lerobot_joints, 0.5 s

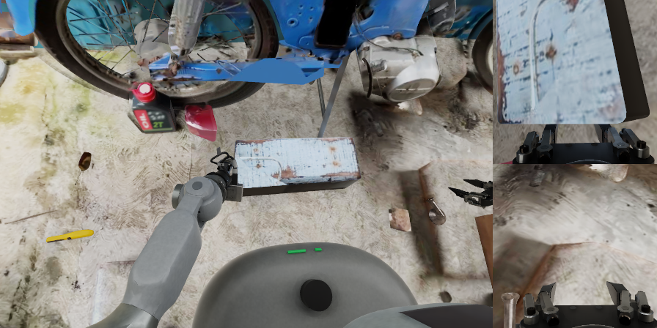R joints -56 40 13 36 27 6 -45, 393 -590 60, 58 25 -78, 40 -91 0, 66. L joints 60 -62 -1 -80 49 7 32, 454 165 56, 52 -27 -81, -84 5 -55, 46. Camera 161 204 934, 33 -9 -94, -3 -100 9
{"right_j1.pos": -55.8, "right_j2.pos": 39.5, "right_j3.pos": 12.5, "right_j4.pos": 36.4, "right_j5.pos": 27.0, "right_j6.pos": 6.5, "right_j7.pos": -44.8, "right_grip.pos": 68, "left_j1.pos": 59.6, "left_j2.pos": -61.6, "left_j3.pos": -0.7, "left_j4.pos": -79.9, "left_j5.pos": 49.1, "left_j6.pos": 6.7, "left_j7.pos": 31.9, "left_grip.pos": 47}

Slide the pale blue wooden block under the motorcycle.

{"right_j1.pos": -55.8, "right_j2.pos": 39.5, "right_j3.pos": 12.6, "right_j4.pos": 36.4, "right_j5.pos": 27.0, "right_j6.pos": 6.5, "right_j7.pos": -44.8, "right_grip.pos": 67, "left_j1.pos": 58.7, "left_j2.pos": -65.9, "left_j3.pos": 2.5, "left_j4.pos": -83.7, "left_j5.pos": 52.0, "left_j6.pos": 11.8, "left_j7.pos": 34.6, "left_grip.pos": 47}
